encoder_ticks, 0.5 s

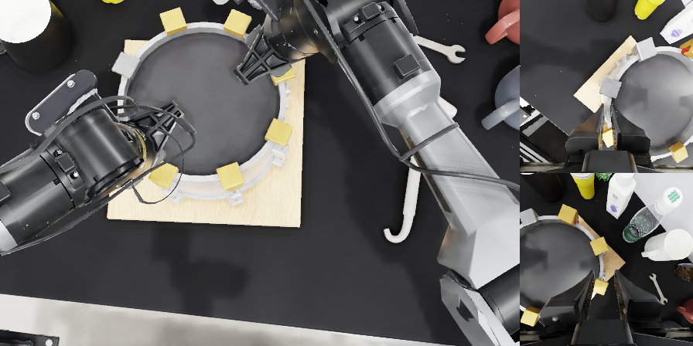R joints 34 117 -114 1 70 -14, 403 -16 170, 28 26 -92, 74 -67 3, 31. L joints -45 87 -68 15 66 -95, 266 129 136, 26 5 -96, 71 -69 15, 9. Camera 101 -26 800, 22 2 -97, 8 -100 0
2431,3377,752,2063,2844,1894,31,1536,3042,1270,2222,2797,964,9

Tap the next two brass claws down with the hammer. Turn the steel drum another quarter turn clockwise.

2434,3393,742,2066,2849,1895,31,1536,3042,1270,2222,2797,964,0
